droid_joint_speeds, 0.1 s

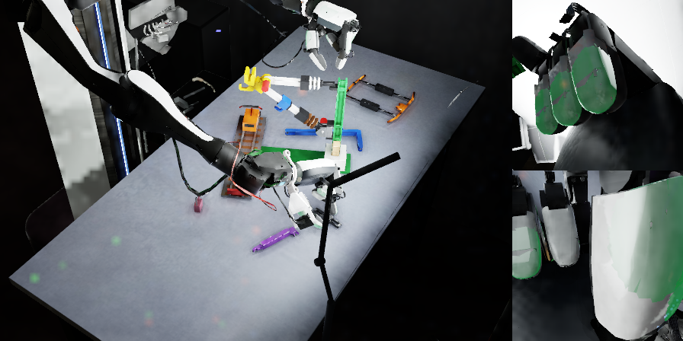R joints -25 -113 143 91 -52 141, 626 -29 14, 26 -3 -97, -14 -99 -1, 33, tips 33 101 73, 35 44 78, 22 75 8, 38 73 -4, 53 71 -16. L joints 28 -34 44 119 42 -95, 477 226 224, 37 -74 -56, 93 26 27, 23, tips 27 -98 78, 26 -48 80, 19 -74 16, 36 -73 4, 52 -73 -7. Camera 999 -866 1044, -40 59 -70, 83 56 0

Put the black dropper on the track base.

[0.00, 0.01, -0.02, 0.01, 0.01, -0.01, 0.70, 0.000, 0.000, 0.000, 0.000, 0.000, 0.000, 0.000, 0.000, 0.000, 0.000, 0.000, 0.000, 0.000, 0.000, 0.000, 0.00, 0.00, 0.00, 0.00, 0.00, 0.00, 0.69, 0.000, 0.000, 0.000, 0.000, 0.000, 0.000, 0.000, 0.000, 0.000, 0.000, 0.000, 0.000, 0.000, 0.000, 0.000]
